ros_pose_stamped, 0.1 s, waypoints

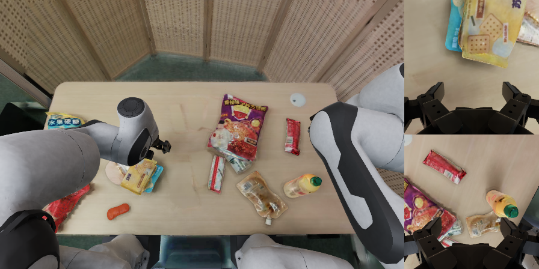R 330 -384 309, 0 0 -100, -93 -36 0, 85. L 385 156 95, -2 2 -100, 26 97 2, 85. Camera 119 -36 924, 36 0 -93, 0 -100 0
right_pose: {position: {x: 0.3303, y: -0.3835, z: 0.3087}, orientation: {x: 0.823, y: -0.567, z: 0.000, w: 0.000}}
right_gripper: {position: 0.0848}
left_pose: {position: {x: 0.3849, y: 0.1556, z: 0.0955}, orientation: {x: -0.130, y: -0.991, z: -0.011, w: 0.012}}
left_gripper: {position: 0.0849}

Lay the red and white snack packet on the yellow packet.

right_pose: {position: {x: 0.3302, y: -0.3831, z: 0.3089}, orientation: {x: 0.824, y: -0.566, z: -0.004, w: 0.000}}
right_gripper: {position: 0.0849}
left_pose: {position: {x: 0.3549, y: 0.0556, z: 0.1055}, orientation: {x: -0.124, y: -0.991, z: -0.006, w: 0.050}}
left_gripper: {position: 0.0850}
